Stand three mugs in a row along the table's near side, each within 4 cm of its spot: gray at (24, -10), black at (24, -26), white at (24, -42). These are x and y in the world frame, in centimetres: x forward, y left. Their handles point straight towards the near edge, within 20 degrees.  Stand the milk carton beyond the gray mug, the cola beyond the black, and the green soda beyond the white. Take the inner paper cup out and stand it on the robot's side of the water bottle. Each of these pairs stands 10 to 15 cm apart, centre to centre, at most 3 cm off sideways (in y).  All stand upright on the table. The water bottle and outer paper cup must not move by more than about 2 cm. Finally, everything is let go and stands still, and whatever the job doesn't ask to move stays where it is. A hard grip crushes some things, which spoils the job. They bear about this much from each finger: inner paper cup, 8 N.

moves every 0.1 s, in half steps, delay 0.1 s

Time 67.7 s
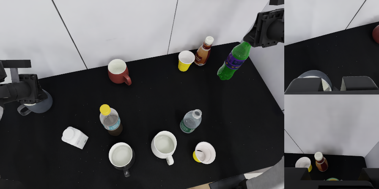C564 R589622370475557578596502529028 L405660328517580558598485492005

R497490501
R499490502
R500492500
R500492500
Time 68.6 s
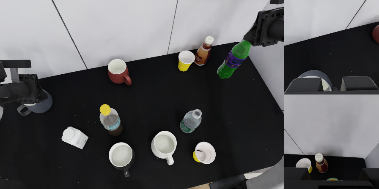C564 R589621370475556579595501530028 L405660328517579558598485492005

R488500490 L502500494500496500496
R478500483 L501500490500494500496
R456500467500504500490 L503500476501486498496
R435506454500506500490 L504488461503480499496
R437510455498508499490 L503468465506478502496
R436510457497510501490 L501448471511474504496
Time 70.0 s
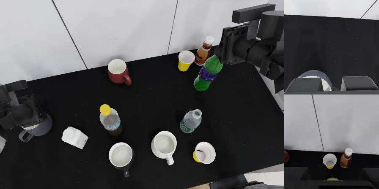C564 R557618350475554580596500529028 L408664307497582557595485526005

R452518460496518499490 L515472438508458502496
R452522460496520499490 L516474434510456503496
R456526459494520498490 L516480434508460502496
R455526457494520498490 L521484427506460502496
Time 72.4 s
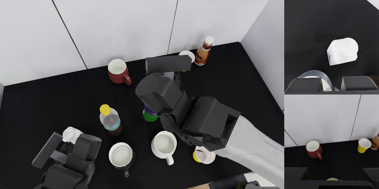C564 R509622318486554583599504514028 L448665274457580542552483584005

R510554507500510487490 L486526485495494509496
R511558505500510485490 L486528483495496509496
R513554506500510485490 L486528483493496508496
R513542506500510487490 L488524486494496506496
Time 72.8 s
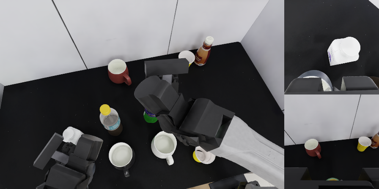C564 R509626318487555583599503514028 L448667273456579542551484585005

R513534506501510490490 L488518486496496507496
R513532506501510490490 L488516486496496507496
R513532506502510488490 L486516483496496507496
R513534504502510488490 L486514483496496507496
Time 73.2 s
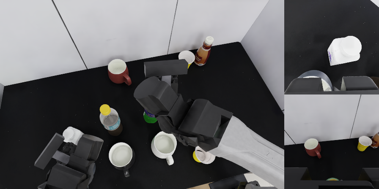C564 R509626318486554583599503514028 L448668274456579542551484585005

R515534505500510487490 L486514483496496507496
R514532502500508487490 L488510486496498507496
R510524503499506489490 L493504489496498505496
R506518502499504491490 L496502492
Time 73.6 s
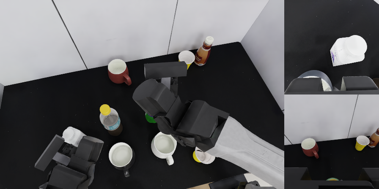C564 R510628319491554584599500511028 L447669272454579541550485585005

R504512499 L498502493
R503506497 L497502495
R505502497 L497502495
R505502497
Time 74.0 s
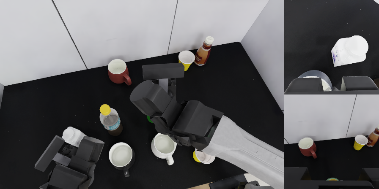C564 R510630319493554584600498509028 L447669272453579540550486586005

R503500497
hold
hold
hold
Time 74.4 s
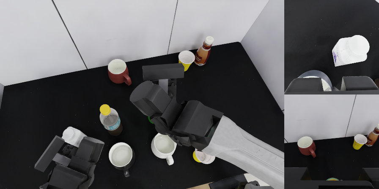C564 R511630319494555583600497509028 L447669272453579540550487586005

hold
R497496501
R497496501
R497496501
R497496501501500503540 L501500503500500500530
R497496501501500503540 L501500503500500500530
R497496501501500503537 L501500503500500500526
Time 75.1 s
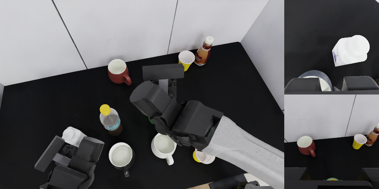C564 R511630319494554584600497509050 L446669272452578540550487586030

R499502497497498501516
R501506496 L504500501
R502508494 L504500501
R502508494 L504500501
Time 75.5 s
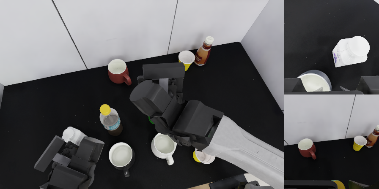C564 R511629319493553584600498509067 L446669272452578539550488586034

R502508494 L504500501
R502508494 L504500501
R504500493 L504492499
R505494489 L506484500
R508480482 L509470499
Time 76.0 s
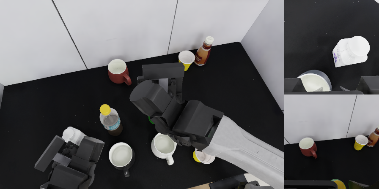C564 R510629319493554584600498510067 L446669272452578539550488586034

R506466475 L510460495
R505450464 L513444492
R509442457 L513434485
R516440457 L512430481
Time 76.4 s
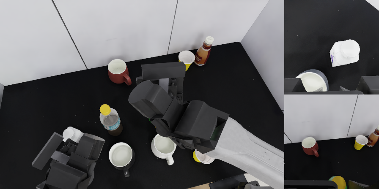C564 R509623315490555583599500512067 L448661273452578540550487585034

R521444458501506496500 L512432476
R525454466502506494508 L510444469498498499540
R525466472500506492508 L510452468498498499540
R523480480499506489505 L508466469497498501528
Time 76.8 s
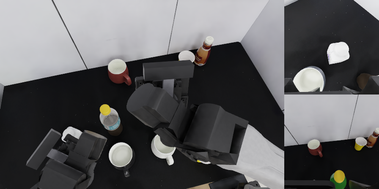C564 R510613309488554584599502513076 L451652272453579540551487585068

R519488487500506492500 L504472474497498501506
R513502493499506491500 L500480481
R509512499499506489500 L495486488
R506512500499504491500 L496490492
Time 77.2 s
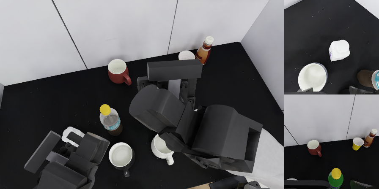C564 R511610307489554584599502512074 L452650269453579539551488585075

R501512503500504492500 L497490495
R499514502500504492500 L499490497
R499514504500504494500 L499490497
R497512503500502494500 L499490497
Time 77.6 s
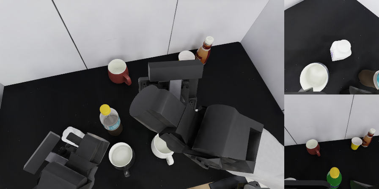C564 R512611307491554584599500511074 L452650269453580538550489586075

R499508504 L498490499
L498492499
L497496501
hold
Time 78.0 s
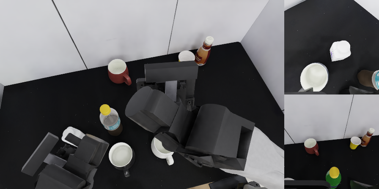C564 R512612307493554584599498510074 L452648268453579539550488586075

hold
hold
hold
hold
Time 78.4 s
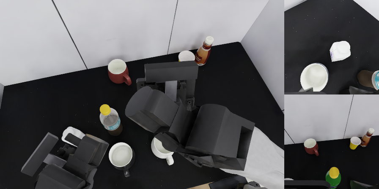C564 R512612307493554584599498510074 L452648268452579539550488586075

hold
hold
hold
hold
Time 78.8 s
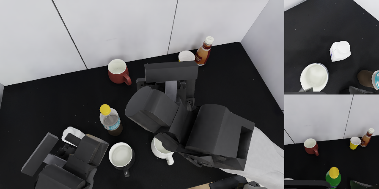C564 R512612307493554584599498510074 L452648268452579539550488586075

hold
hold
hold
hold
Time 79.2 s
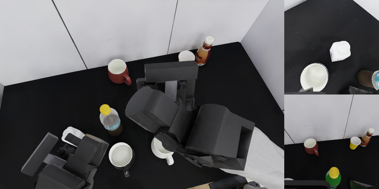C564 R512612307493554584599498510074 L452648268452579539550488586075

done
